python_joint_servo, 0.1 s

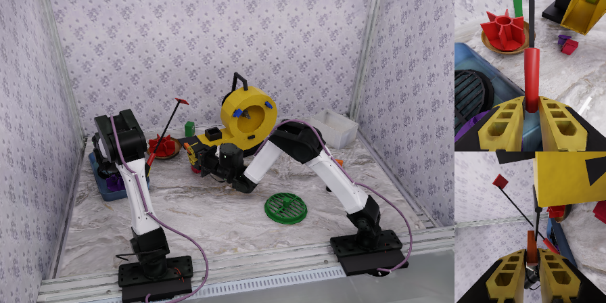R joints 53 137 75 65 15 95, 403 169 128, 78 63 3, -4 10 -99, 14. L joints 18 108 59 -15 43 49, 410 332 58, 53 -53 -66, -65 -75 8, 18. Camera -735 226 941, 80 -13 -58, -16 -99 0
right.servo_j([0.928, 2.393, 1.302, 1.130, 0.257, 1.656])
right.gripper.move(0.014)
left.servo_j([0.320, 1.885, 1.034, -0.270, 0.757, 0.853])
left.gripper.move(0.018)

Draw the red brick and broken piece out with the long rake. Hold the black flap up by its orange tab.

right.servo_j([0.922, 2.389, 1.301, 1.128, 0.243, 1.661])
right.gripper.move(0.000)
left.servo_j([0.284, 1.877, 0.956, -0.023, 0.851, 0.751])
left.gripper.move(0.000)
